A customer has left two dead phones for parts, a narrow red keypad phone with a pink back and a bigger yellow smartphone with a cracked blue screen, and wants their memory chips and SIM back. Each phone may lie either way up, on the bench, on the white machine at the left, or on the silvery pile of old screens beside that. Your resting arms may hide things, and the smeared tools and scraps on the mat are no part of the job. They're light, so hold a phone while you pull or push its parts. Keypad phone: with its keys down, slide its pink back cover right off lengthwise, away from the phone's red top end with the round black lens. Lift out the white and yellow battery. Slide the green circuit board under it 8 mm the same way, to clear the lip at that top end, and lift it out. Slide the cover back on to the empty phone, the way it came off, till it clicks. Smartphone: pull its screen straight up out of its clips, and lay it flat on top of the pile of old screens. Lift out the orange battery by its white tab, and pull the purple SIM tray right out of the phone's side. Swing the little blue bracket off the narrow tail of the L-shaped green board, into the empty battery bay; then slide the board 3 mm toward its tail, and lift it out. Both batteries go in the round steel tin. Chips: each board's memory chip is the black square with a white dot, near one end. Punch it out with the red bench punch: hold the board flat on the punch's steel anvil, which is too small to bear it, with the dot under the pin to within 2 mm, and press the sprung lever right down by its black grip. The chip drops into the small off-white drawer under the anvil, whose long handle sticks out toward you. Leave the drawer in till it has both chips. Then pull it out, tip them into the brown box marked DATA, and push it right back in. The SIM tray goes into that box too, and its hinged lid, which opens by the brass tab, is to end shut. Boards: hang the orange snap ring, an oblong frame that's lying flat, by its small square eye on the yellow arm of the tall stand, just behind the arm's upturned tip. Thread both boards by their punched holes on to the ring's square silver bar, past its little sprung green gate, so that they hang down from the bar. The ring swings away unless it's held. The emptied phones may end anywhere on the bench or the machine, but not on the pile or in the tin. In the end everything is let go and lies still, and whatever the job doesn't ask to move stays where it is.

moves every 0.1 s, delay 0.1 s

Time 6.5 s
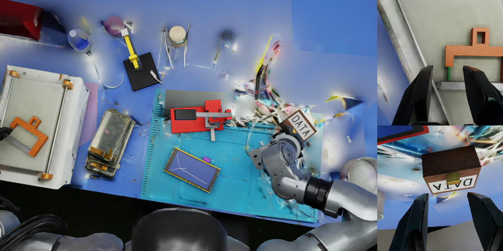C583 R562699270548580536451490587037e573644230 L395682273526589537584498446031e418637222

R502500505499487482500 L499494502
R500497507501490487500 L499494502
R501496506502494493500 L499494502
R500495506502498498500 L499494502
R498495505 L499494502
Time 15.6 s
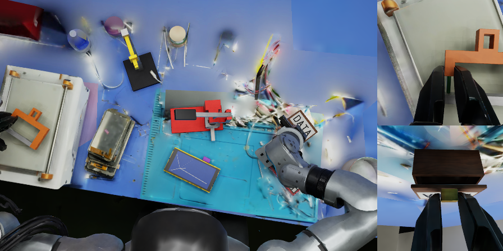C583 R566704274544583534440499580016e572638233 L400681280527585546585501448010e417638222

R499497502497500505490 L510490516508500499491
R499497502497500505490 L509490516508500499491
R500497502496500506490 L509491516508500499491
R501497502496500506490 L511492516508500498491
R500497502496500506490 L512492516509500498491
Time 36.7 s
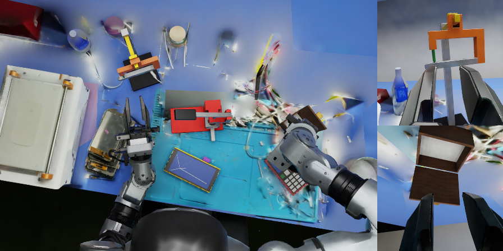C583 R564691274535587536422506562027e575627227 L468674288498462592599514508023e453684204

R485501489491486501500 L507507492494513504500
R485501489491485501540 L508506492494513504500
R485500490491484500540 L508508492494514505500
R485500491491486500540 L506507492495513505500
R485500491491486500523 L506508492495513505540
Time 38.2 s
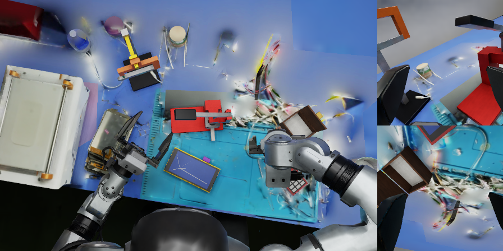C583 R546690266518596520402519498081e571625233 L481685276562492578576532443080e433674200

R487503491491486499500e495508510 L503507493495512506500e492494503
R486502492492486499500 L504507493495512505500e494495503
R485502492493486499500 L503507494495512506500
R485503491492486499500 L502506494495512506500
R486504490492487499500 L502507494494511506500
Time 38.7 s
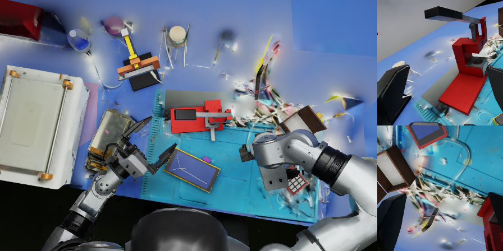C583 R540692263516598514405519475081e568627238 L485688271577504563559533426080e430671202

R486505489491487499500 L503507493494512505500
R486506488491487499500 L503507493494512506500
R491504492494491500500 L500505496496508504500
R491504491494491500500 L499506497496507504500
R489505491494490500500 L501505496496508504500
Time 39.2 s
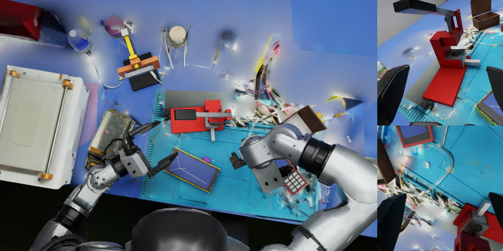C583 R535693260515599508411517458081e565629242 L488691267586513549543531415080e427669206

R486506490493487500500 L501507496495510506500
R490505491495490500500 L499506497496507505500
R490505491495490500500 L500505497496507504500
R489506491495490500500 L500506496496508505500
R487507489494488500500 L500506496495509505500
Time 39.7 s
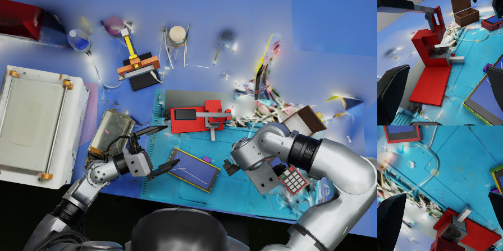C583 R530695257513599503418513445081e562631245 L490693264591520536529529409080e426668209

R489507490495489499500 L499507497495508505500
R489507490496489500500 L499507497496507505500
R489507490496489500500 L499506497496508505500
R489508489496489500500 L499506497496508505500
R488508488495489500500 L499506498496508505500
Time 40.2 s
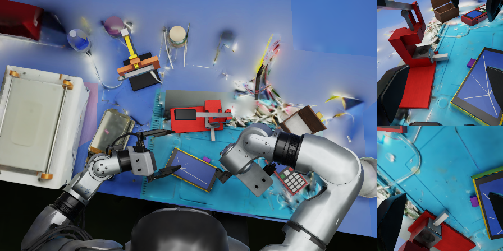C583 R524698253512599500429509430081e557634249 L493696261594528519511525404080e426667213

R492507490496492500500 L498505499497505504500
R492507490496492500500e493511503 L497504500497504504500
R492507489497492500500 L498504499496505504500
R488507489497490501500 L499504499496506505500
R488507490498490501500 L499505499496507505500
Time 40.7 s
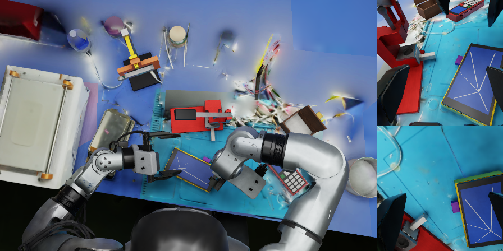C583 R520701250512599497437505422081e553638250 L494698258594534508500522402080e426667216

R489507490497490501500 L498505499497506504500
R490507490497491501500 L498504500497505504500
R491507489497491501500 L499504500497505503500
R490507488497492501500 L500503501497505503500e504503506
R491507489498492501500 L499503501497504503500
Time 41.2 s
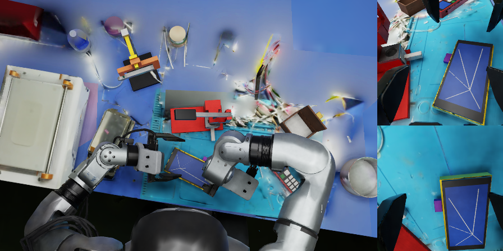C583 R516704246510599496448502415081e549641252 L496700255592539495488517402080e427667220

R492507490498493501500 L498503502498503504500
R494506491498493501500 L497501504499503503500
R495505491498494500500 L498501503499503503500
R497503493498496500500 L498503502498504503500
R499502495 L499503501498504504500
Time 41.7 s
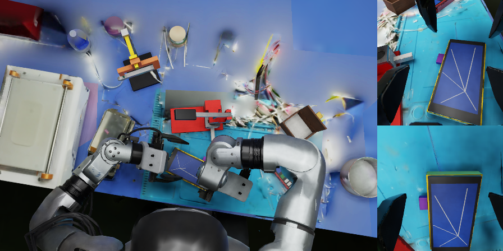C583 R512706244509600496456500410081e546644252 L497702253589543485478513403080e429668222

R501501496 L500503501498505503500
R500501496 L499503501498505503500
R500501496 L499503502498504503500
R500501496 L498503502498503503500
R500501495 L498501503498502503500
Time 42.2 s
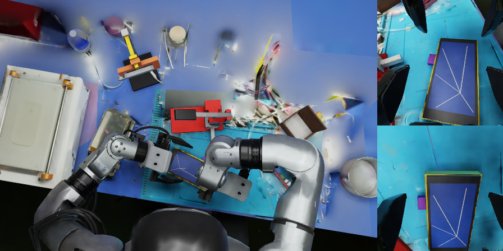C583 R512707244509600496456500410081e546644252 L498703251586546475468508405080e431669225

R500501495 L498501503499502502500
R500500495 L499501503499502502500
R500500495 L499501503499502502500
R500500495 L499501504499502502500
R500500495 L499501504498502503500
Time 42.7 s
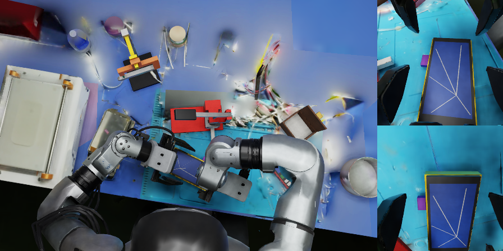C583 R512707244509600496456500410081e546644252 L499704250582547469462505407080e432669227

R500500495 L499501503498503502500
R500500496 L499501503499503502500
R500500497 L499501503499503502500
R500500498 L499500504499502502500
L499500505
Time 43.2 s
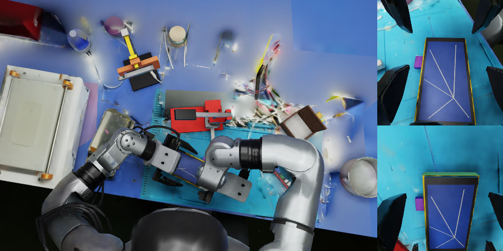C583 R512707243509599495457500410081e546644252 L500706248578549462456501410080e434670229

L498499506
L498498507
L497498507
L497498507
L497497507
L497497507
L498497507
L497498507
L497498507
L497497507
L497497507
L498497507
L497497507
L497497507
L498497507
L498497507
L498497507
L497497507
L497497507
L498497507
L498497507
L498497507
L498498507
L498498507
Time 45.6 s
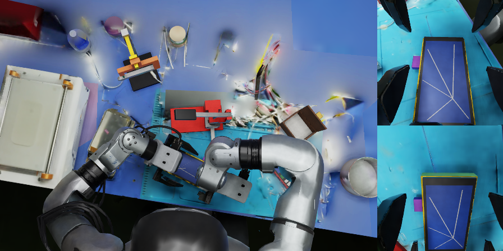C583 R512707243509599495457499410081e545644252 L500706248578550461455500410080e434670230

L498498505
L499497504
L499497504
L499497504
L499497504
L499498503
L500498502
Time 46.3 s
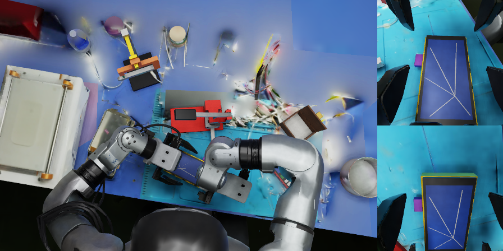C583 R512707243509599495457499410081e545644252 L500706249578549462456500410080e434670230

L500499502
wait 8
R500504500 L501503499500500500494
R499507499 L502505498500500500494
R500510499 L503507497
R500509500 L502508496499501501500
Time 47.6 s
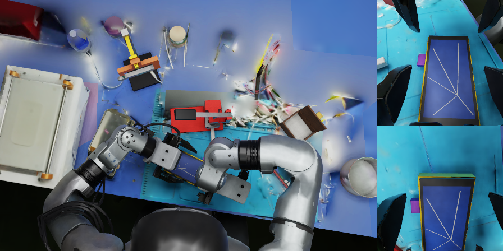C583 R512708242509599494458499409081e545645252 L500706250579549463457501410075e435670230

R500509501 L502509495
R500508501 L502508495498500501500
R500508501500501500500 L502507496
R500507501 L502507496
R500506500 L502507496
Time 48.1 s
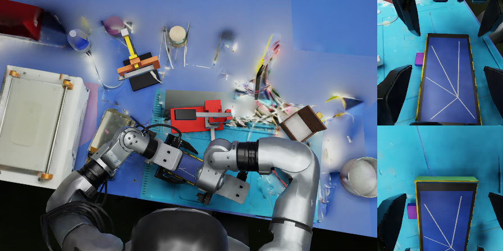C583 R512711242509599494457498410081e545648251 L501708249579549462457499410075e436671230

R501505500 L502506495498501501500
R501505500 L501506495
R501506501 L501507496
R500506501 L500507497
R500506501 L501507497
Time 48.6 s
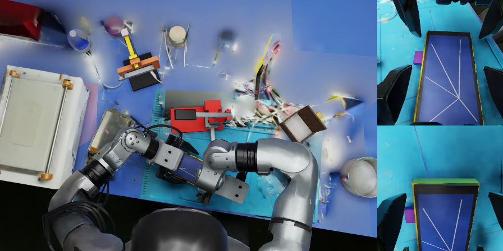C583 R512713242509599494457498410081e544649251 L501710249579549462458498409075e437671230

R501506501 L500507497
R502506501 L501506496
R501506501 L500506496
R501506501 L501506496
R501505501 L501506496
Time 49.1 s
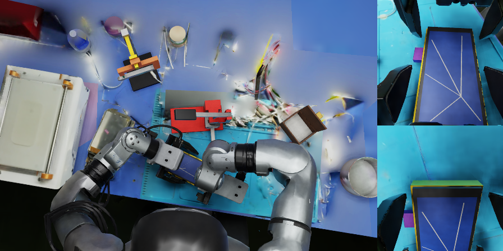C583 R511714242509599494457498410081e544650251 L501711249579549462458498409075e437672230

R501504501 L501505496
R501502500 L500503496
R501502500 L500502496
R501502500 L501502496
R501502500 L501502496
R501501500 L501502496
R501501500 L501502496
R501501500 L501502496
L500502496
L500502497
L501501497
L501501497
L501501497
L501501497
L500501497
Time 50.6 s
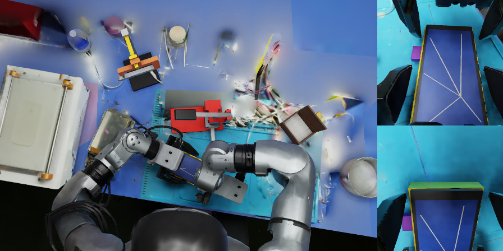C583 R511715241509599494457498410081e544651250 L501712248578549462457498410075e438672230

L500502497
L500501498
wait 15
R500500500499500500471 L500500500500500500473
R500500500499500500471 L500500500500500500473
R501500501500500500482 L500500500500500500484
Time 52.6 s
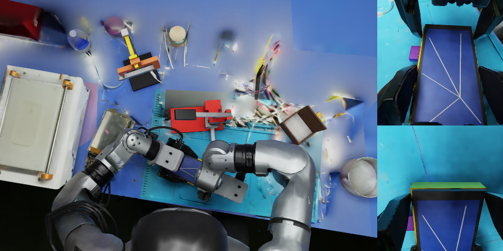C583 R512715242509599494457499410068e544651250 L501713248578549461457498410063e438672230

R500500500500500500485 L500500500500500500485
R500500500499500500485 L500500500500500500485
R500500500499500500485 L500500500500500500485
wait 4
L500496500
L500492500
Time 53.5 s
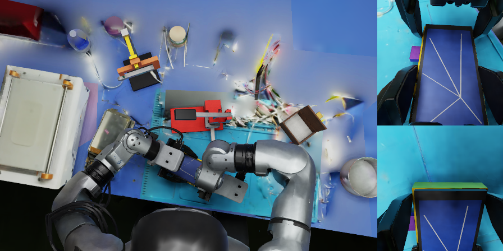C583 R512715242509599494457498410068e544651250 L501713248578549461457498410063e438672230

L500484500
L501477500
L501481501
L501489502
L501495502
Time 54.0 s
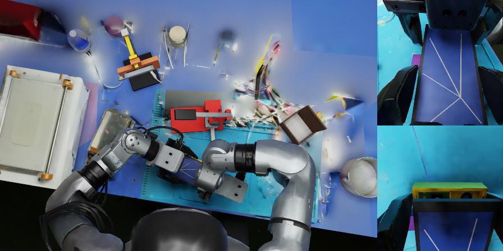C583 R512715242509599493457498410068e544651250 L501708247578550461457497410063e435671230

L500496503
L500496503
L500496503
L500497503
L500497503
L500497503
L500497503
L500497503
L500497503
L500497503
L499498502
hold
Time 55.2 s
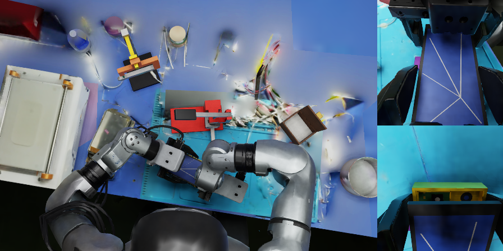C583 R512715242509599493457498410068e544651250 L501707248578549461457497410063e435670230

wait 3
L494500502
L489499505
L485499507
L485499507
L487499507
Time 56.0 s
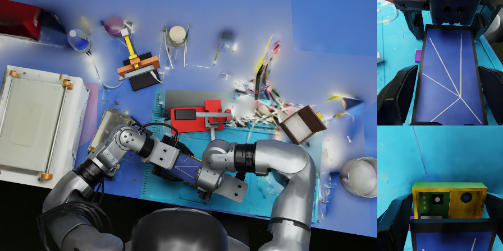C583 R512715242509599493457498410068e544651250 L497706250578549461457497410063e434669230

L487498507501499500490
L486496508501498500490
L485494508500497500490
L486494508499497500490
L486494508500497500490
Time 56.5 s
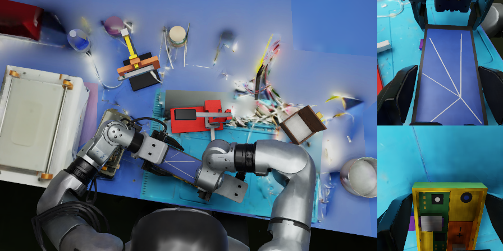C583 R512715242509599493457498410068e544651250 L491704253579549463459498409063e432667230

L487495507
R501495500501503499490 L493498507500492500490e492492498
R502489500501506499490 L498501507500487499490e491493493
R502484499500509499490 L501502506500485499490
R501484497500514499490 L504503506500482499490
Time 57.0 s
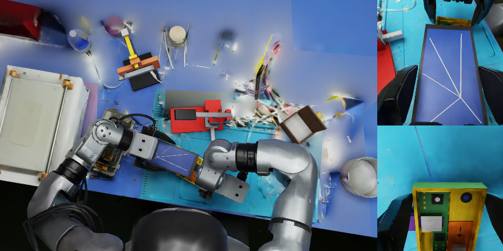C583 R513713242510599494452500412068e545649250 L488703256583549473470499405063e428664228

R502487496500518498490 L503503509500479500490
R502489496500522497490 L503501511501477499490
R501489496500522498490 L502500512501476499490
R501490496500523498490 L501500512501476499490
R501490496500523499490 L500499513501476499490
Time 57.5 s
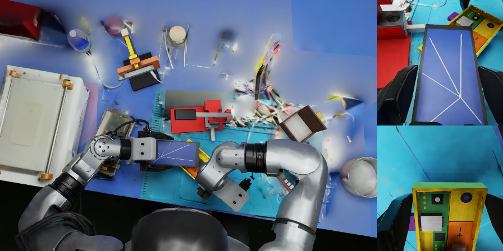C583 R515709241512599492428503430068e549647250 L489705260588548502503499400063e425664221

R499491496499523499490 L498498513500477499490
R498490497500523500490e508491499 L496498513500476500490
R497491496500523500490e507489500 L493497512499476500490e499503482
R499492496499523500490 L492496511499476500490e500503481
R498494494498523500490 L489494513499477500490
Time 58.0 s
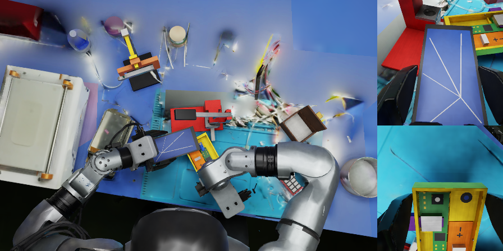C583 R515706241511599489411505455068e553644249 L488704265583547529534498406063e424664215

R498494496499522500490 L487492512500479500490
R497495497500515500490 L490495508499485500490
R498495499500513500490e501491502 L489495506499487500490
R498496499500512501490e501489502 L487495505499487501490
R499497497499514500490 L484495504498486501490
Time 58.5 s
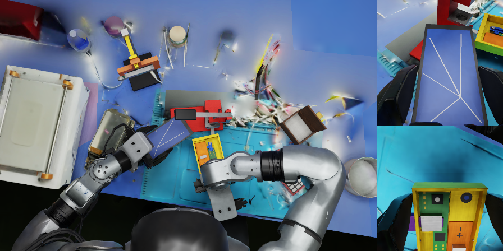C583 R514704241507599486402505482068e555644248 L482701269572547551560496420063e423663210

R499498495498511500490 L487496503499490501490
R498497497499510500490 L487496503499491501490
R498497498499509501490 L485497502499491501490
R498497499500510501490e501494501 L483496502498490501490
R498497499500510501490e500493501 L483496502499490501490
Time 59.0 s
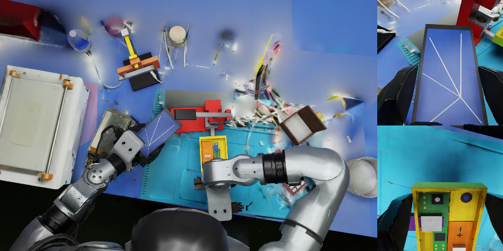C583 R514704239505599484400504496068e556642248 L477700271564548560570496429063e422661207

R499498498499509500490 L485496501499491501490
R499499497499509500490 L485497500499491502490
R498498499499509500490 L484497500500492502490
R498498499500509500490 L482498500500491502490
R498498499500509500490 L481497500500491501490
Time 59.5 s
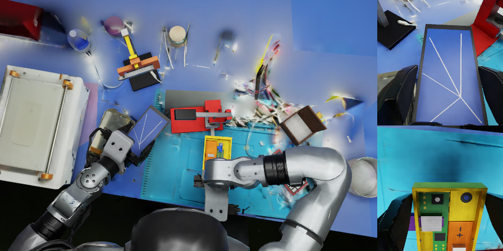C583 R514704239503598483401505510068e556641248 L469698271553551568580496441063e420659203

R498498499500509501490 L482496501500491501490
R498497499500507501490e500495501 L488497501500494501490e501500491
R498497500500507501490e499495502 L488498500501493501490e502501490
R499498499500507500490 L485500498501492502490
R499500498499509500490 L481501497501491503490
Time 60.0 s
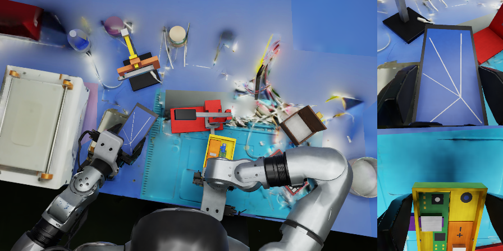C583 R513704240500599483402504521068e556641248 L463698271545551573587495451063e420657200

R498499499499510500490 L481498500502491502490
R498499499499509500490 L482498500501491502490
R497498500500510500490 L482499499501490502490
R497499500500510501490 L482500498501489502490
R496499500500510501490 L482501497502489501490
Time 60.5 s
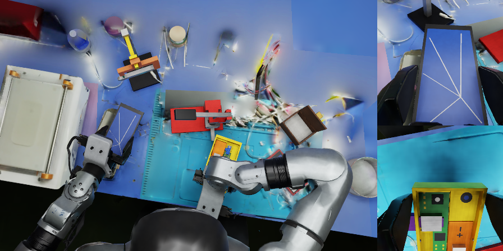C583 R513704240499598482407505535068e557642248 L455697272533551580593498463063e421656196

R496499501500510501490 L481501497502489502490
R497499501501508500490 L485501497501492502490
R497499500501510501490 L487506498501493502490
R496500500501512501490 L490512498501494502490
R496500502500514501490 L489517496501494502490
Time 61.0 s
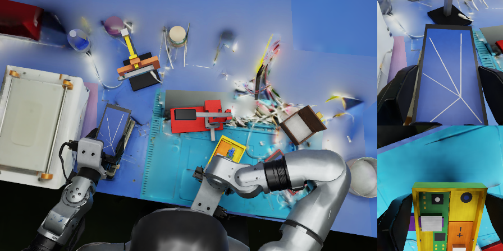C583 R512705240496598483413505549068e557644247 L449698272522548585597499476063e422657192

R497499502500510500490 L492515495499496502490
R496501503501513500490 L495509496
R495503504502517500490 L499505496
R495505506502521500490 L499504496
R495505508503522500490 L500504496
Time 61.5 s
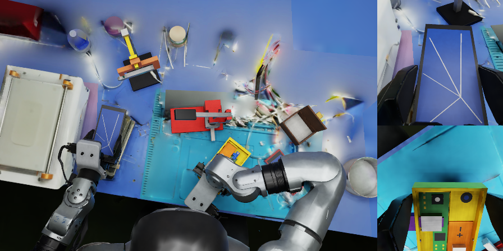C583 R511707241493599485426505567068e556647246 L447700272519548586598499479063e424659191

R497503507503515500490 L500504496
R497503508503513500490 L500504496
R498503508503512500490 L500504496
R497504507503513501490 L500504496
R498503506503511501490 L499504496
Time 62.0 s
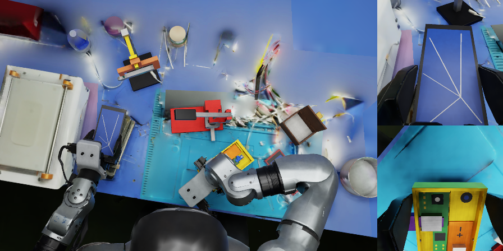C583 R510709244491599490442503582068e554651246 L448700272519548586598500479063e424659191

R497503506503508501490 L499503497
R497503506503507500490 L499503497
R497503506503506500490 L499503497
R498502506503506501490 L499503497
R498502507503505501490 L500502498
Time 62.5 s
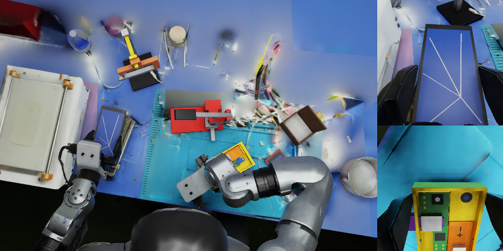C583 R510712245491599493451502587068e553654245 L447701271518549585598500479063e424659191

R498502506503505501490
R497502506503504501490
R497501505502503501490
R497501504
R498501503
